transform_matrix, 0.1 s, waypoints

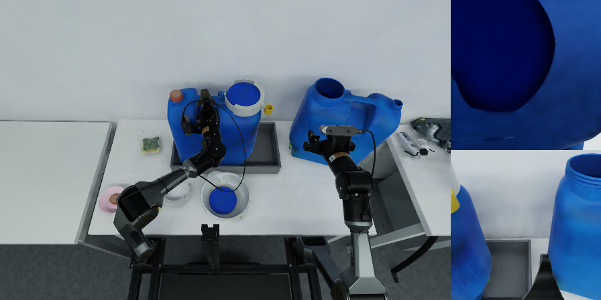R 287 -287 395, 91 3 -42, 2 -100 -3, 54. L 438 79 383, 98 18 2, -3 2 100, 55. Camera -129 21 996, 51 -2 -86, 0 -100 2
right matrix: 0.417 0.021 0.909 0.287 -0.022 -0.999 0.033 -0.287 0.909 -0.034 -0.416 0.395; gripper: 0.054
left matrix: -0.181 -0.029 0.983 0.438 0.983 0.025 0.182 0.079 -0.030 0.999 0.024 0.383; gripper: 0.055

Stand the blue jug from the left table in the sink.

right matrix: 0.418 0.021 0.908 0.287 -0.021 -0.999 0.033 -0.287 0.908 -0.033 -0.418 0.395
left matrix: -0.187 0.000 0.982 0.440 0.982 0.009 0.187 0.078 -0.009 1.000 -0.002 0.372; gripper: 0.054
